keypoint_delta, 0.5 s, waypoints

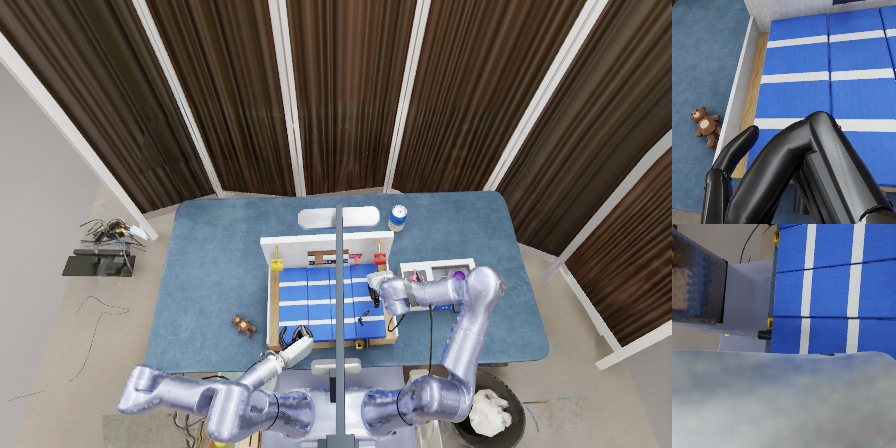R 122 1178 409, -28 85 -44, -13 42 90, 29, tips -18 94 122, -33 118 145, -31 77 88, -46 80 76, -61 81 63. L -132 1237 344, -24 66 71, 97 20 14, 43, tips 21 89 121, 42 125 140, 32 81 73, 48 82 65, 64 82 55. Camera 1389, 0 86 51, 100 0 0

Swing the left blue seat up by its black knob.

R498501500504498493502503502t500500500i500500500m500500500l500500500 L458522463592517451600569461m500500500
